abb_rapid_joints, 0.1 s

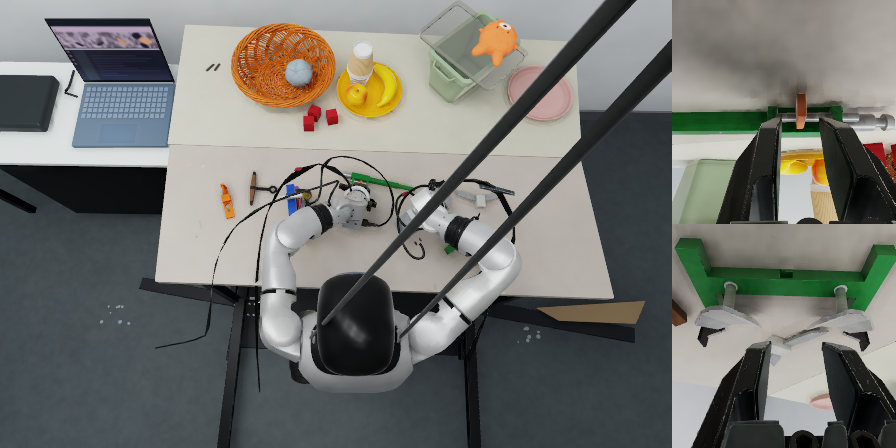R joints -110 -67 110 -14 -3 27 71, 308 -214 95, 26 -43 -87, 86 52 0, 31. L joints -95 19 -100 31 51 -16 -41, 400 -27 25, 64 -13 -76, 23 97 2, 21. Camera -37 39 1046, 31 0 -95, 1 -100 1
T_ROB_R: MoveAbsJ [-109.9,-67.2,110.2,-13.9,-2.7,26.5,71.2], vmax, fine, tool0;
T_ROB_R: g_MoveTo 30.6;
T_ROB_L: MoveAbsJ [-95.2,18.9,-100.0,31.4,50.5,-15.7,-40.6], vmax, fine, tool0;
T_ROB_L: g_MoveTo 21.2;

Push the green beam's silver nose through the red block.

T_ROB_R: g_MoveTo 31.7;
T_ROB_L: MoveAbsJ [-94.0,16.5,-100.9,36.7,51.1,-16.7,-37.8], vmax, fine, tool0;
T_ROB_L: g_MoveTo 21.1;
